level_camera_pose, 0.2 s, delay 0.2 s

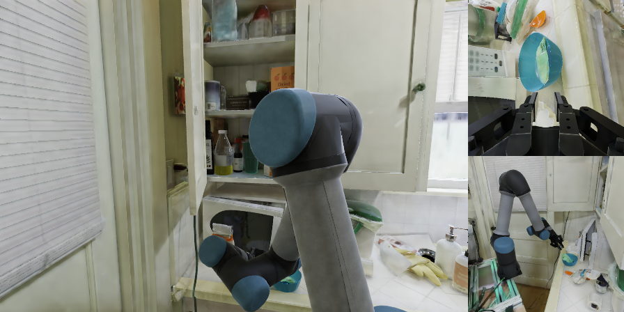R 92 492 716, 52 63 58, -25 76 -60, 22. Camera 579, 0 12 99, 100 0 0
R523623429552563558475576440022

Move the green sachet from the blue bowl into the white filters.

R525622428561558555472580446022
